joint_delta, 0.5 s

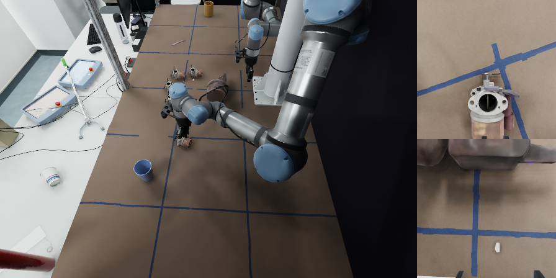R joints 4 -56 112 -101 91 85, 167 -39 84, 0 0 -100, 3 -100 0, 79. L joints -53 -105 -95 -102 -125 -27, 522 437 93, -1 0 -100, -35 -94 0, 21. Camera 364 1093 1017, 3 -56 -83, -100 -4 -1

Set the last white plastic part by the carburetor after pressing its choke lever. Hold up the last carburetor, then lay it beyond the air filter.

R500500500500500500501 L499505497498499502501
